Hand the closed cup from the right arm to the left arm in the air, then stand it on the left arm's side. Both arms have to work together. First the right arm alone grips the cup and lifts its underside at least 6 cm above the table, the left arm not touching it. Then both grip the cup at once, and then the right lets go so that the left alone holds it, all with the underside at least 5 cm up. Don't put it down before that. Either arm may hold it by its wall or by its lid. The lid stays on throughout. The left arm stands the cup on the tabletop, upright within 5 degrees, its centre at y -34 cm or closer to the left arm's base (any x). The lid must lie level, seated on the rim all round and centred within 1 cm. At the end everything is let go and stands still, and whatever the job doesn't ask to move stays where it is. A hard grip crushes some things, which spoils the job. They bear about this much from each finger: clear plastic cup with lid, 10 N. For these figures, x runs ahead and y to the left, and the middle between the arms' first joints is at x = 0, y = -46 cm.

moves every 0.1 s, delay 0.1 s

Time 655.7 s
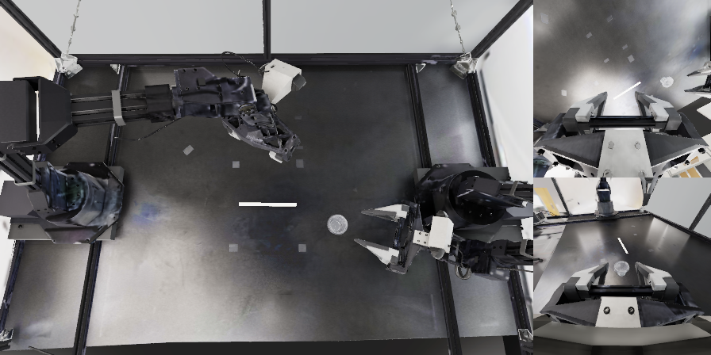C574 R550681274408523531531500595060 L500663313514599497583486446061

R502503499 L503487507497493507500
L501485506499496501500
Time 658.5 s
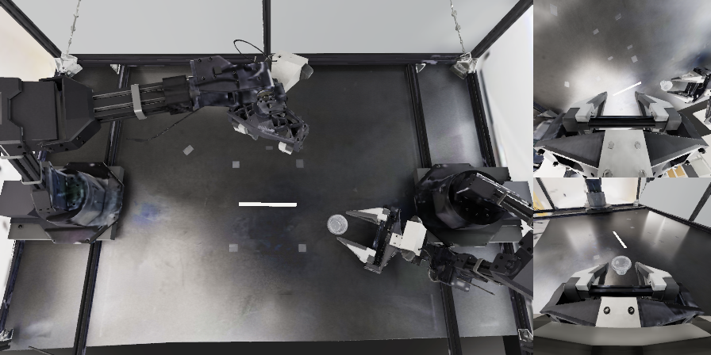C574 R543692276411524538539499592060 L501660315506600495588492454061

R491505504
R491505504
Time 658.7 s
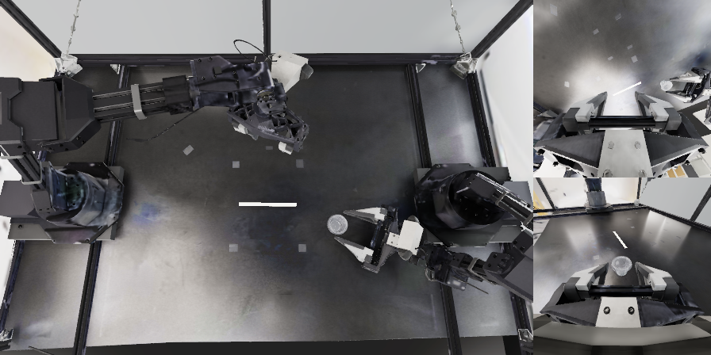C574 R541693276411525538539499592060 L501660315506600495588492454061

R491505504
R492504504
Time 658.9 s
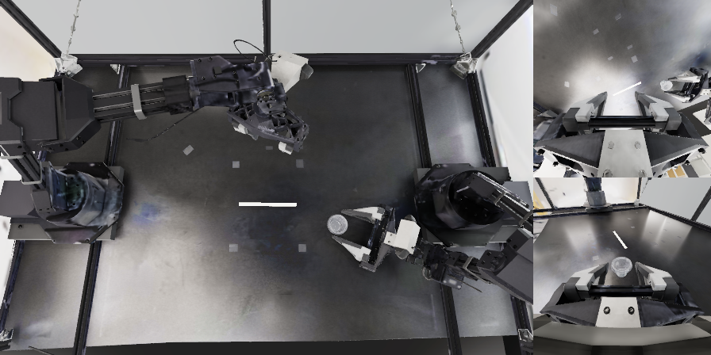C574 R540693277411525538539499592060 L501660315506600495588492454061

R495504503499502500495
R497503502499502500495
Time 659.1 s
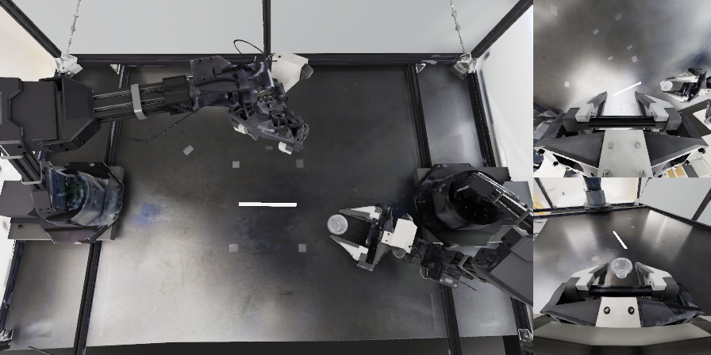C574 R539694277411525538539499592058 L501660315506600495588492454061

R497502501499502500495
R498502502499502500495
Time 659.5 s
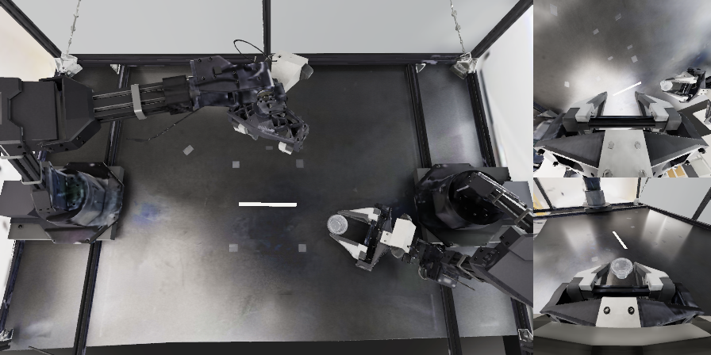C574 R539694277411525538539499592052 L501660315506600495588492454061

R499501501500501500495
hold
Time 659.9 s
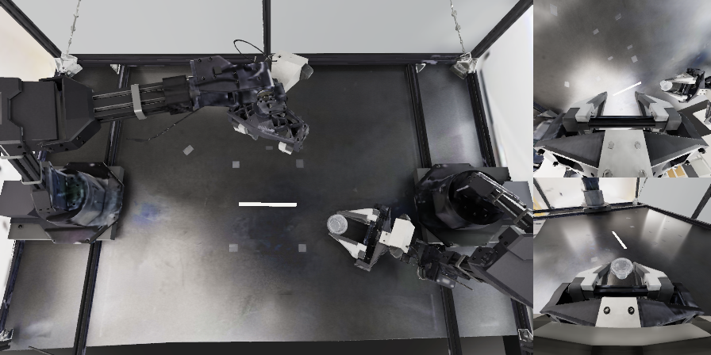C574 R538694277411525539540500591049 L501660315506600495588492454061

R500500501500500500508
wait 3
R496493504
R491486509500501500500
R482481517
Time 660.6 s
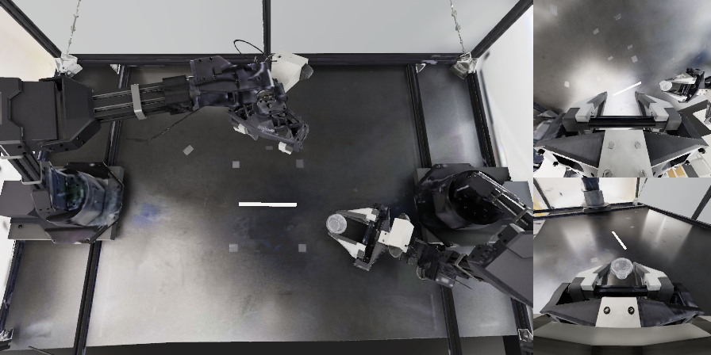C574 R537693278411525539541500591049 L501660315506600495588492454061

R477480523
R477483524499501501500
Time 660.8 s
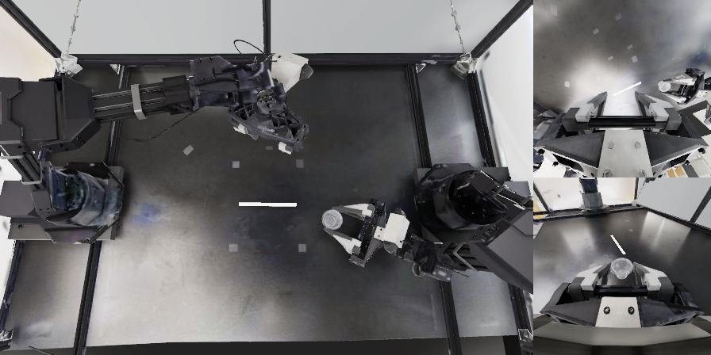C574 R533690282412525541542500591049 L501660315506600495588492454061

R476484524
R473485523
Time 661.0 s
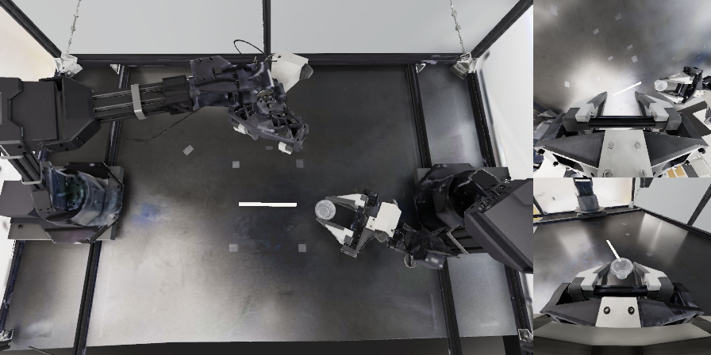C574 R529688287413526542543499590049 L501660315506600495588492454061

R474486521500500501500
R471485521
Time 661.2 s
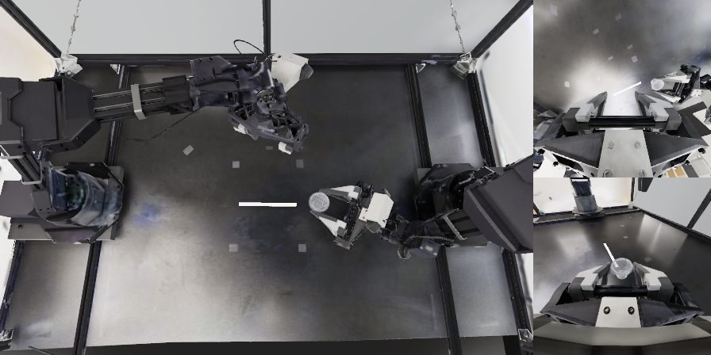C574 R526687291413526542543499590049 L501660315506600495588492454061

R468483520
R470483520499500503500
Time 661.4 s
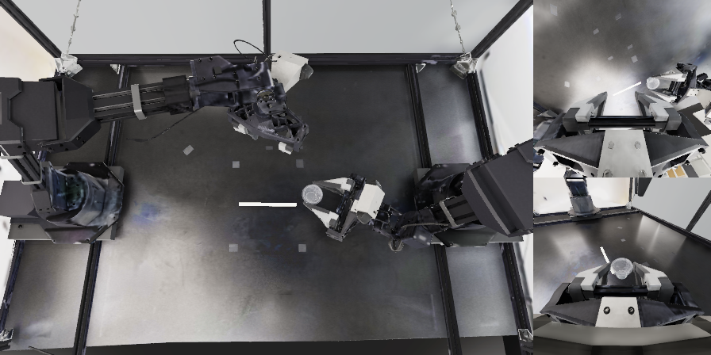C574 R522686295414527542544498590049 L501660315506600495588492454061

R470483522
R468481521
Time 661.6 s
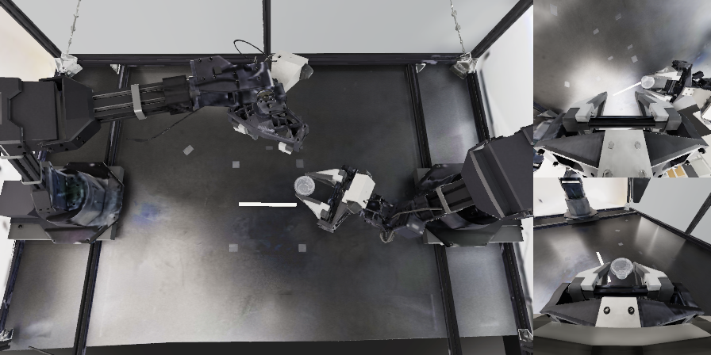C574 R516684301414527543545499589049 L501660315506600495588492454061

R469480519
R471480519
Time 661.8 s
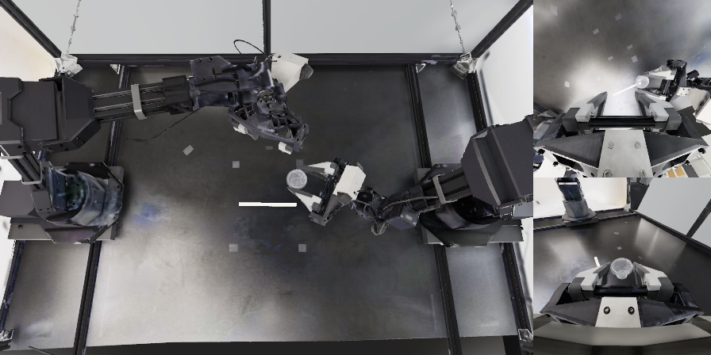C574 R513683304414527543545499589049 L501660315506600495588492454061

R474480515500499503500
R476480513
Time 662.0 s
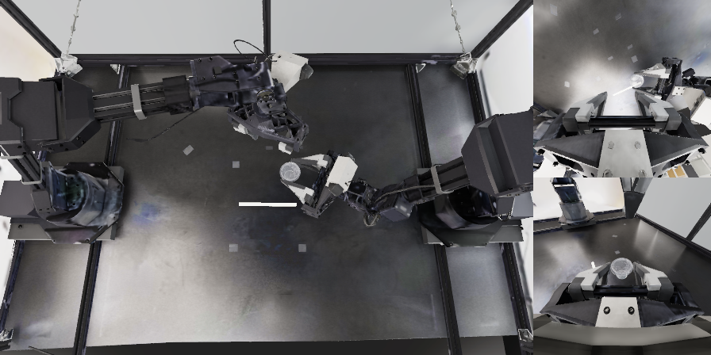C574 R508681309414528544545499589049 L501660315506600495588492454061

R479480511500500503500
R482481508500500503500
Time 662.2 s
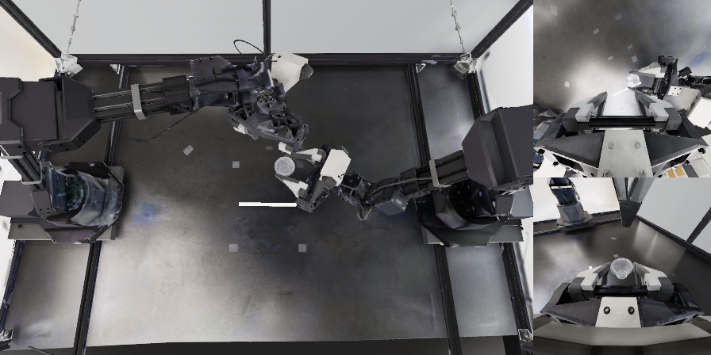C574 R506680311415528544545499589049 L501660315506600495588492454061

R485482503500499504500
R487483503501499504500
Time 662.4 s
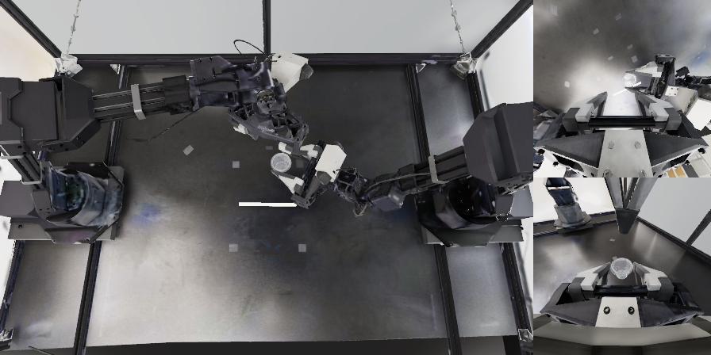C574 R504680312415529544546499589049 L501660315506600495588492454061

R488483503501499504500
R487482503501499504500
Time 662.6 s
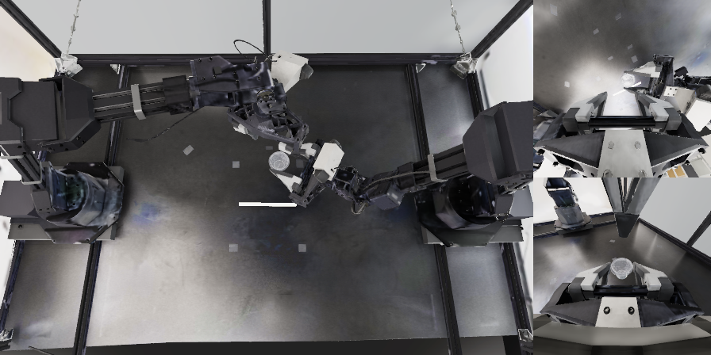C574 R503679313415528544546499589049 L501660315506600495588492454061

R488481503501499504500
R488481503501499504500
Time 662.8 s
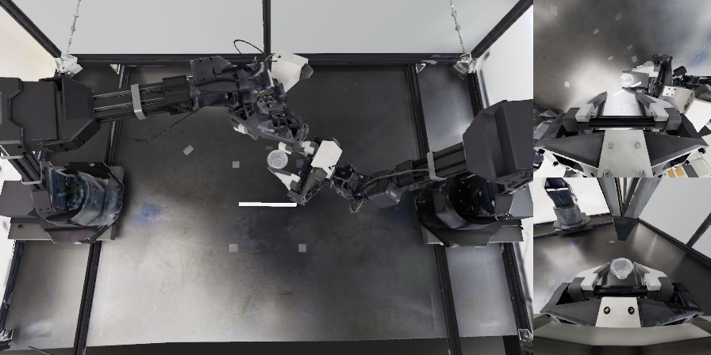C574 R502679314415529544546499589049 L501660315506600495588492454061

R488481503501499504500
R490483502501499504500
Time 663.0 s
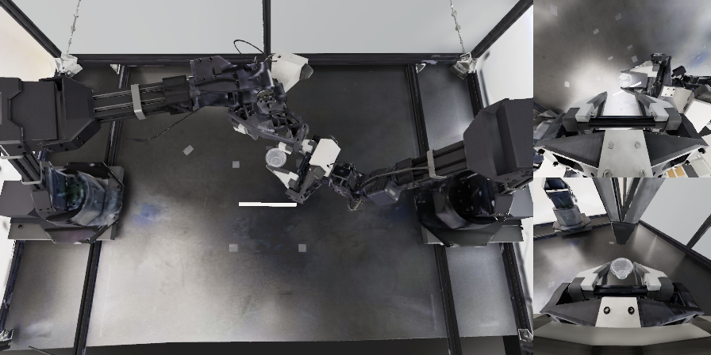C574 R501678315415529544546499589049 L501660315506600495588492454061

R492484499501499504500
R492484498501499504500
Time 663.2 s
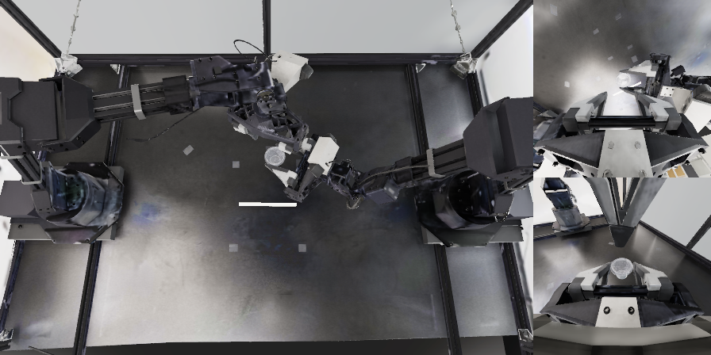C574 R501678315415529544546499589049 L501660315506600495588492454061

R492485497501499504500
R493484498501499504500
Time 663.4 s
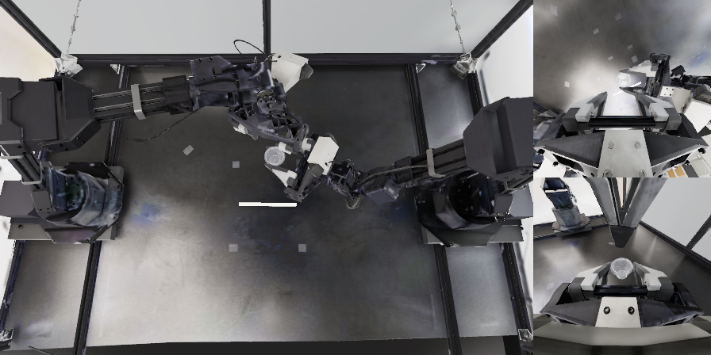C574 R501678315415529544546499589049 L501660315506600495588492454061

R493485498501499504500
R494488497500499503500
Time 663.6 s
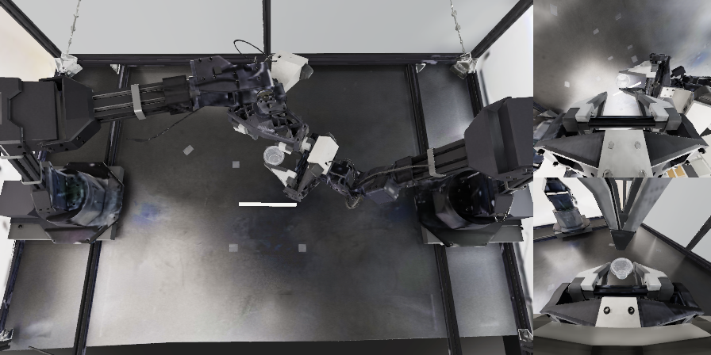C574 R500676315415527544546500589049 L501660315506600495588492454061

R497493498
R498496499
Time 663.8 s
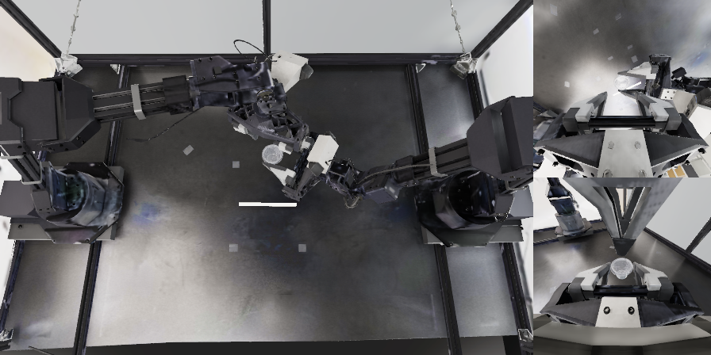C574 R499675315414526544546500589049 L501660315506600495588492454061

hold
hold
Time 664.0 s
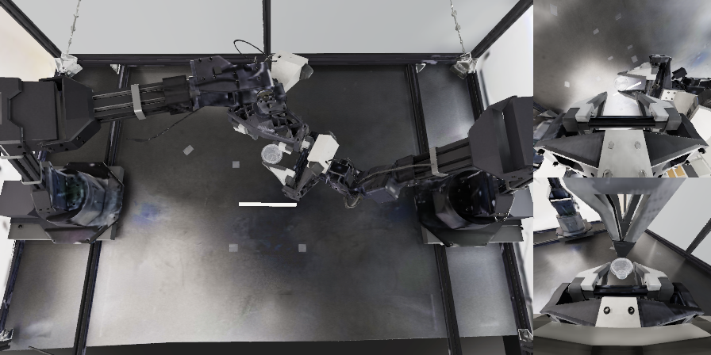C574 R499674315414526544546501589049 L501660315506600495588492454061

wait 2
L500508498
L498517497
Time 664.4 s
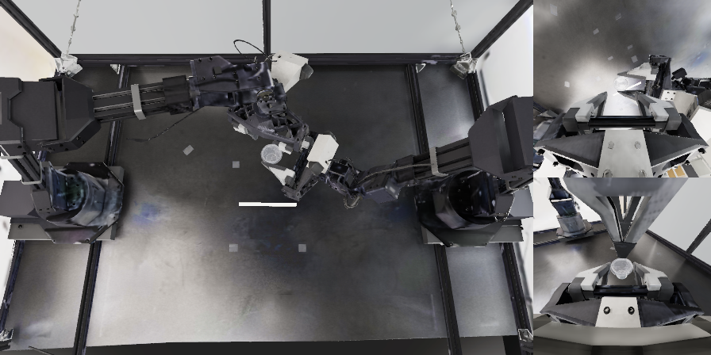C574 R499674315414526544546501589049 L501660315506600495588492454061

L499523496
L500523496
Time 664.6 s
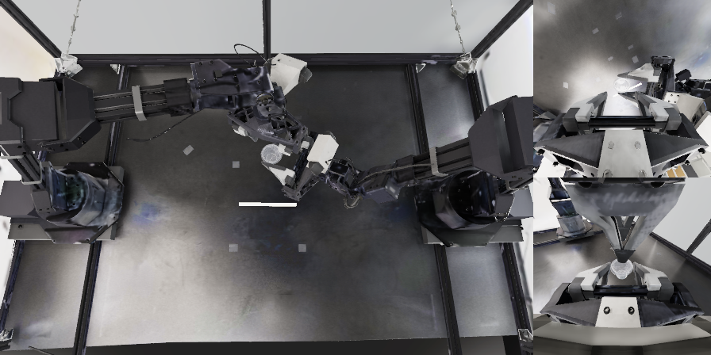C574 R499674315414526544545501589049 L500663315506600495588492454061

L502521495
L501520495
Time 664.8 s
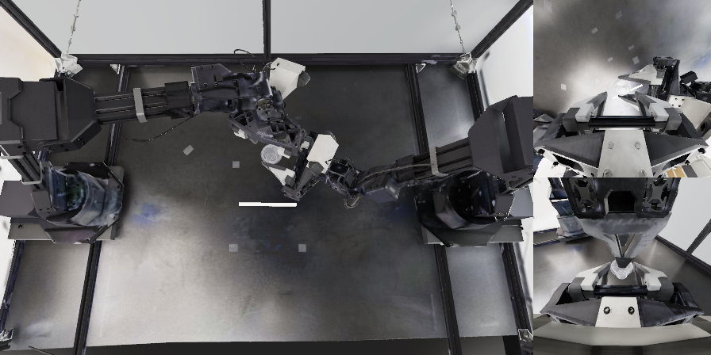C574 R499674315414526544545501589049 L501666315508600495588491454061

L501519495
L501519495
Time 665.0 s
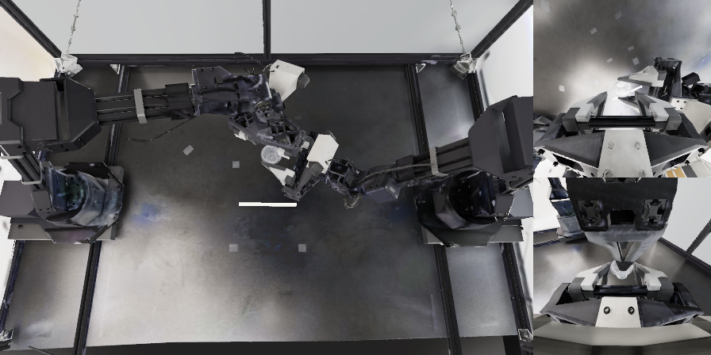C574 R499674315414526544545501589049 L501667315508600495588490454061

L501519495
L501519495
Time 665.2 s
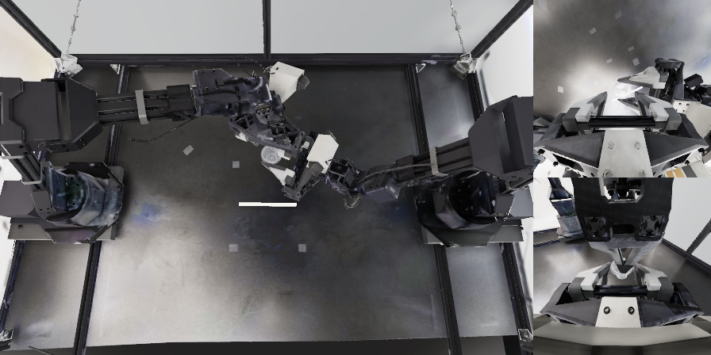C574 R499674315414526544545501589049 L501669315509600495588490454061

L501519494
L501518495
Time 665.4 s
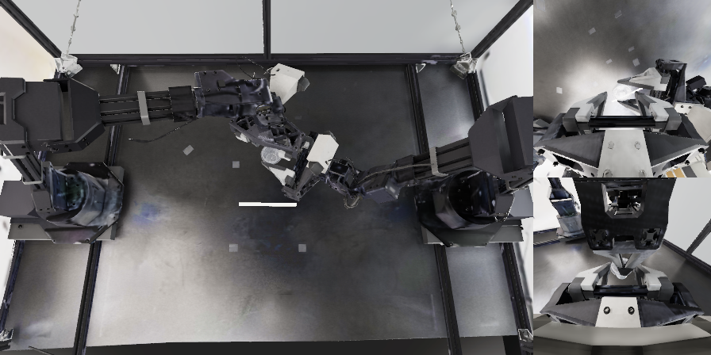C574 R499674315414526544545501589049 L501670315509600495588490454061

L501515494
L500512494
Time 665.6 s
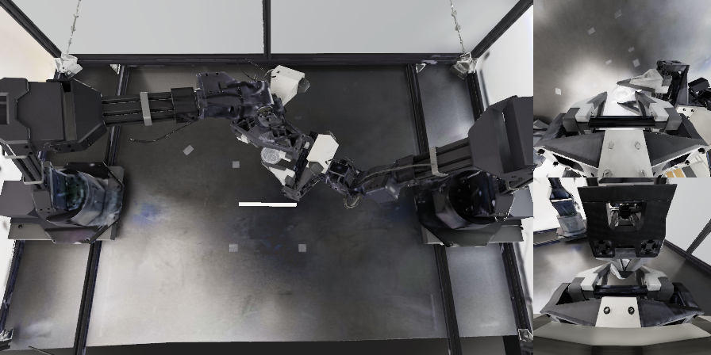C574 R499674315414526544545501589049 L501672315509600495588490454061

L500511494499501502495
L500511494499501502495
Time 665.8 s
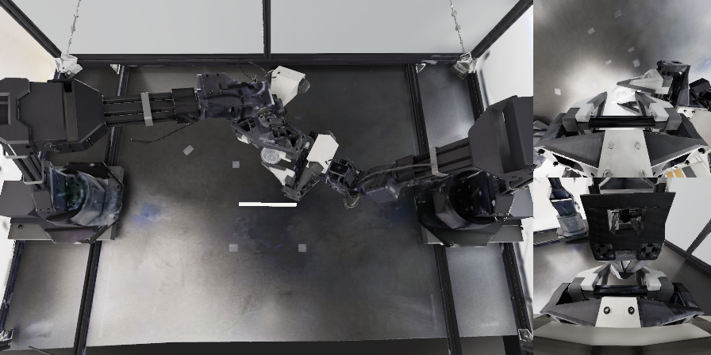C574 R499674315414526544545501589049 L502672315509600495588490454060

L500510494499501502495
L499510494499501502495
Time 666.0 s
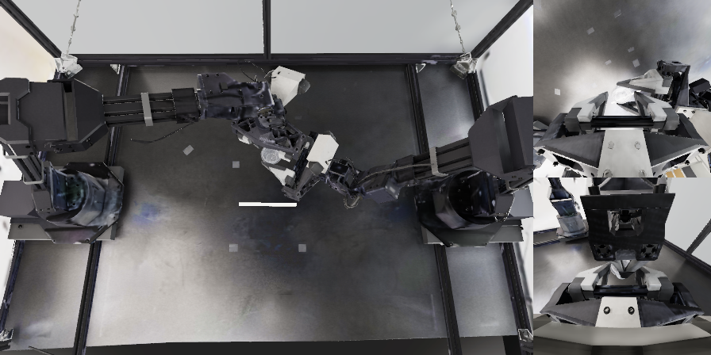C574 R499674315414526544545501589049 L502673315508600495588490454055

L500508496500501502495
L500504497500501501495
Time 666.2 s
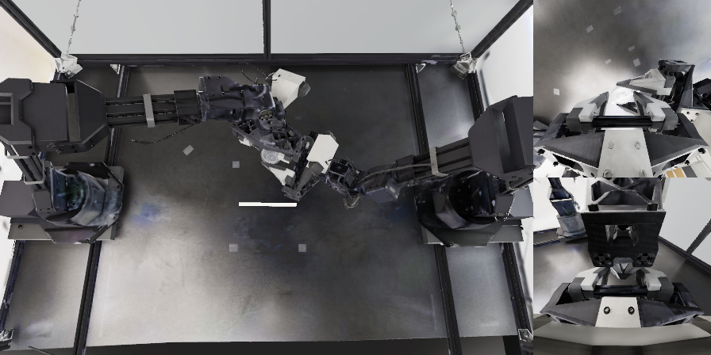C574 R499674315414526544545501589049 L502674315507600495588491454053

L500502499500500501495
hold
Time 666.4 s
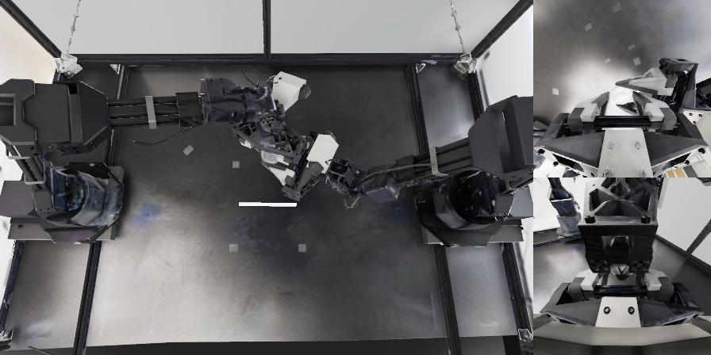C574 R499674315414526544545501589049 L502675314507600495588491454050

hold
hold
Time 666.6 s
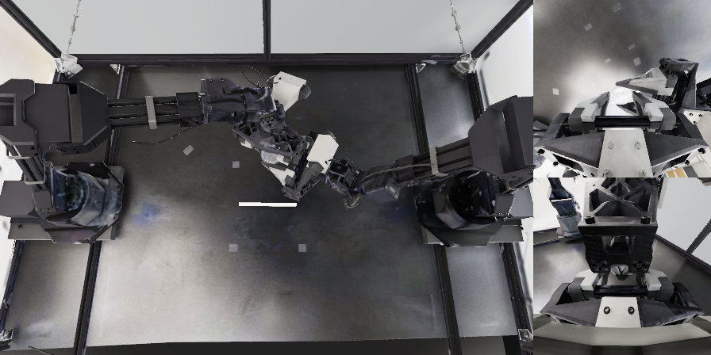C574 R499674315414526544545501589049 L501675314507600495588492454049

hold
hold
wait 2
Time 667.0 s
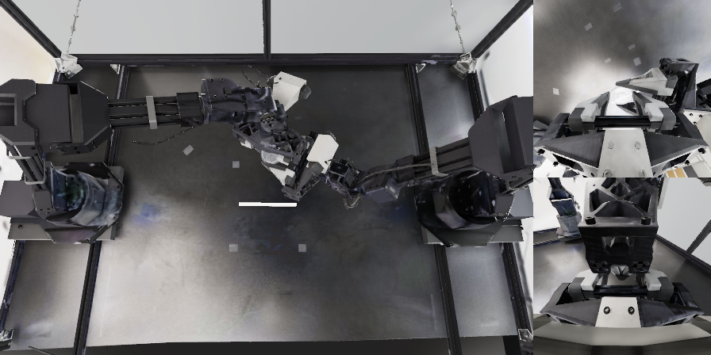C574 R499674315414526544545501589049 L501675314506600494588492454049

hold
R500500499500500500514
R500500499500500500511
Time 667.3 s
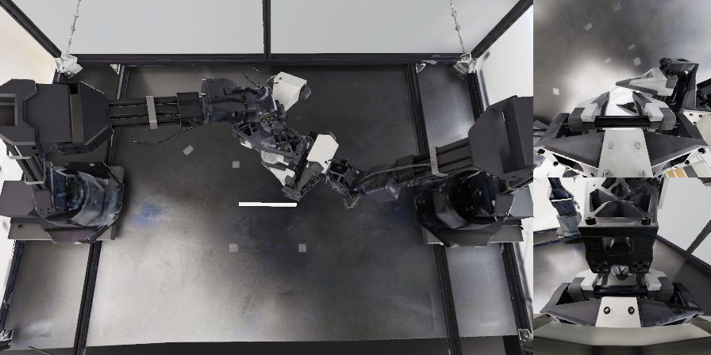C574 R499674315414526544545501589051 L501675314506600494588492454049

R501500500500500500507
L500498500
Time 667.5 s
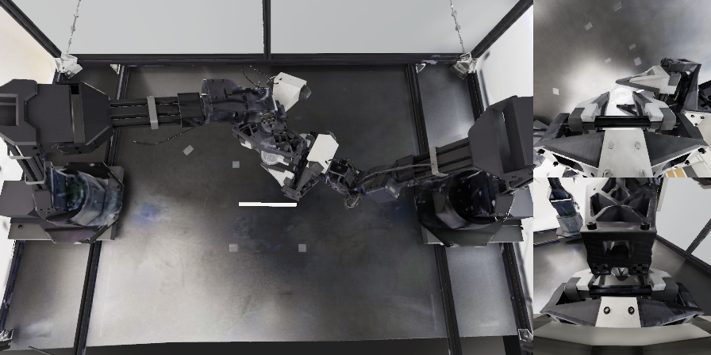C574 R499674315414526544546501589059 L501675314506600494588492454049

L500498500
L500498500
R509494494 L491499504
R519487490 L482498508
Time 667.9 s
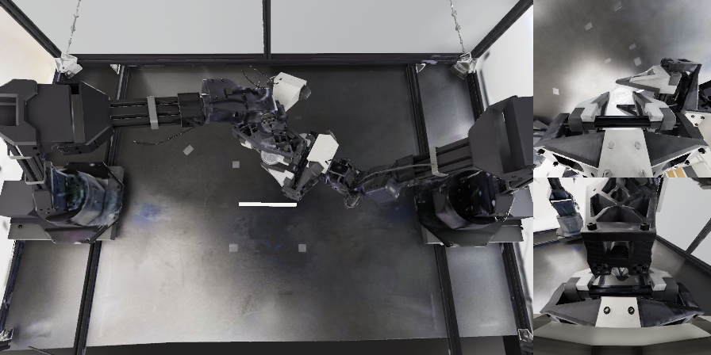C574 R499673315414525544546501589060 L501675314506600494588492454049

R526483487 L471498512
R529485487 L463497517
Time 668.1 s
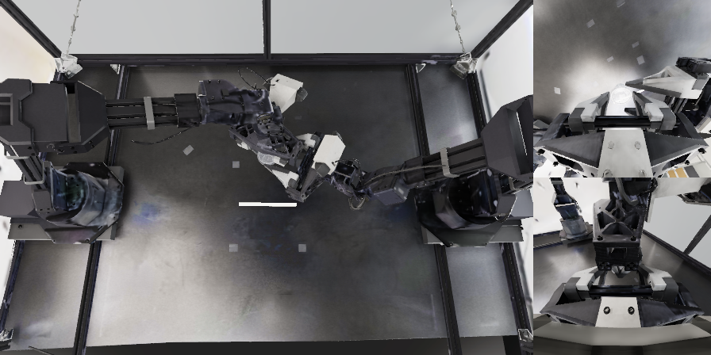C574 R503669313413524544545501589060 L497676315505600494588493453049

R528488488 L461498517
R524491490 L459501516
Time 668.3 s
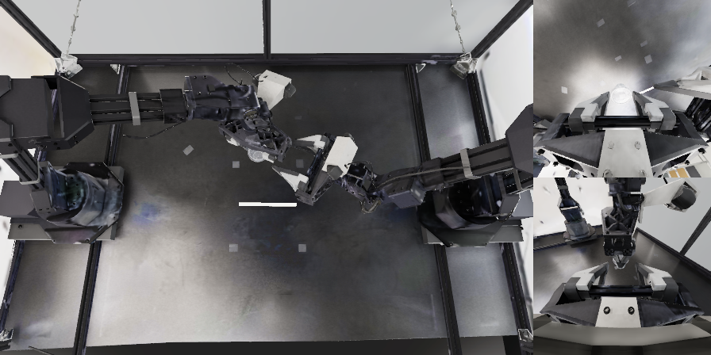C574 R506666311413524544545501589060 L492676317505600495588493453049

R521494492 L458504513
R518496493 L459506512
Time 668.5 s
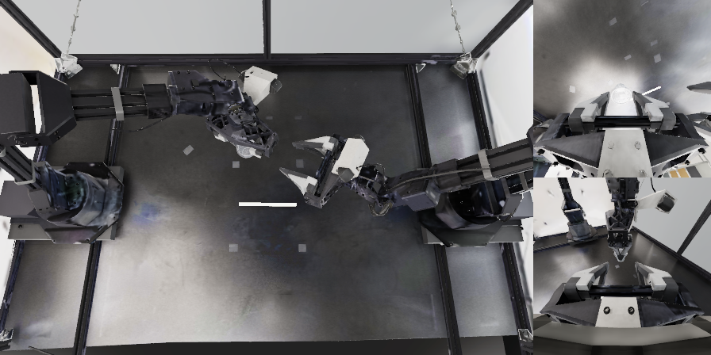C574 R511662309413523544545501589060 L483677319506600495588492453049

R513500496 L460511511
R507504498 L460515509
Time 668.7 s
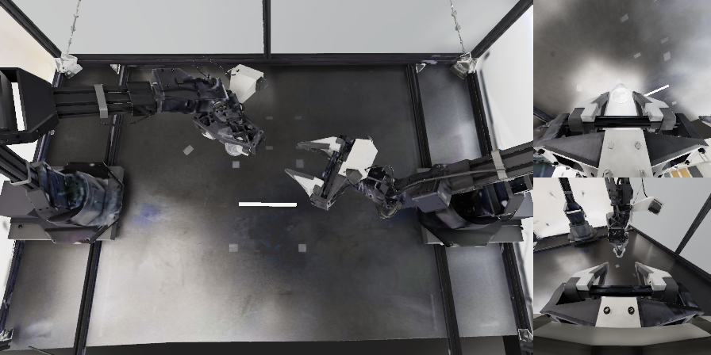C574 R513661307413523544545502589060 L477678321506600495588492453049

R504507500 L461517508
R503508500 L468520507
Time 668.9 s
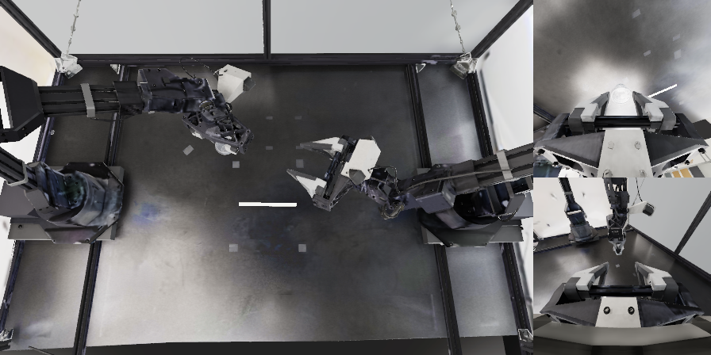C574 R513661307413523544546502589060 L471681322506600495588492453049

R503508501 L475522506
R503508500 L480522503
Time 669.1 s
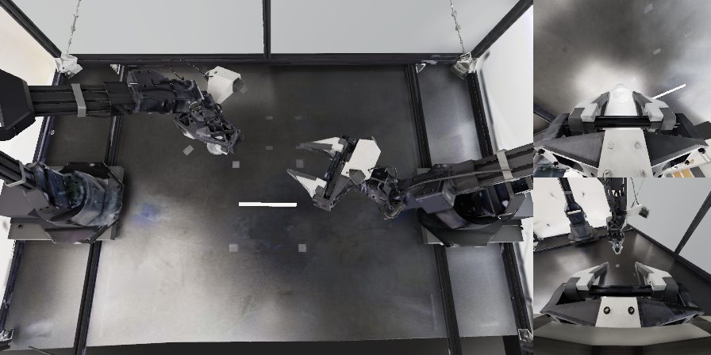C574 R513661307413524544546502589060 L467685323506600495588492453049

R502506501 L483520502
R501505500 L485516503
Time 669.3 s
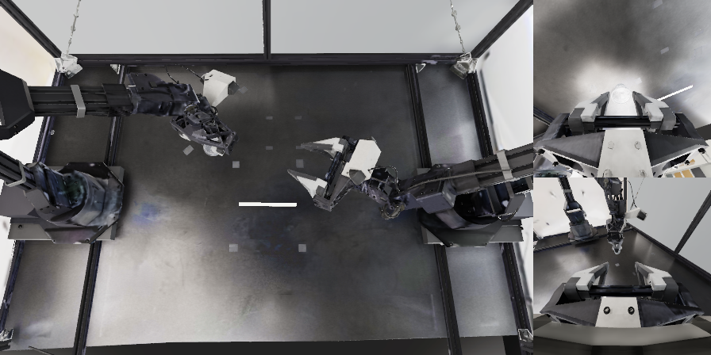C574 R513661307413524544545501589060 L464688324507600495588492453049

R501504500 L488512502
R500503500 L491511502
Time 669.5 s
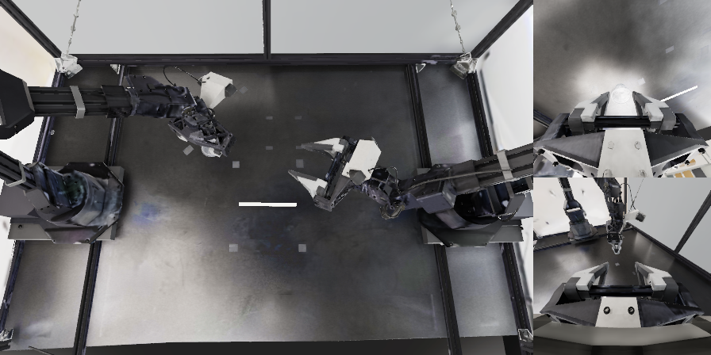C574 R514662307413524544545501589060 L463689324507600495588491453049

R500502500 L492512501
L493513501
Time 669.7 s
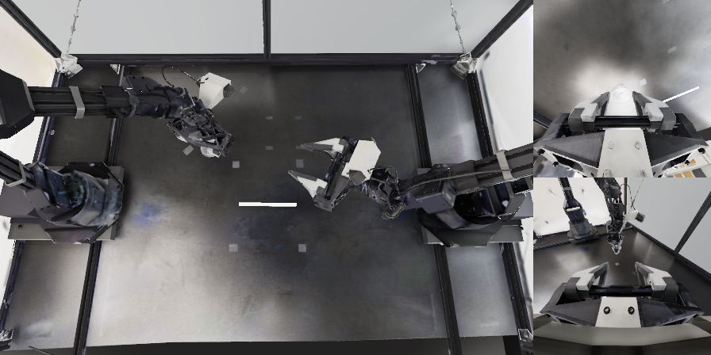C574 R514662307414525544545501589060 L463690324508600495588491453049

L492515500
L492516500
